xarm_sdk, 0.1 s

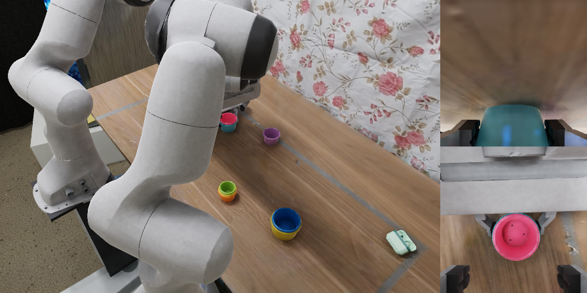R 486 132 94, 1 1 -100, 98 -21 0, 78. L 497 166 20, -14 -81 -57, 98 -17 0, 57. Camera -117 -556 837, 45 55 -70, 78 -63 0
right.set_servo_cartesian([486.1, 131.8, 94.3, 179.8, -0.8, 78.2])
right.set_gripper_position(850)
left.set_servo_cartesian([496.7, 166.1, 19.7, -179.9, 54.9, 80.1])
left.set_gripper_position(619)

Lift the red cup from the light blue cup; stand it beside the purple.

right.set_servo_cartesian([493.3, 140.8, 85.2, 180.2, 0.0, 80.2])
left.set_servo_cartesian([496.7, 166.0, 19.7, -179.7, 54.8, 80.2])
left.set_gripper_position(573)
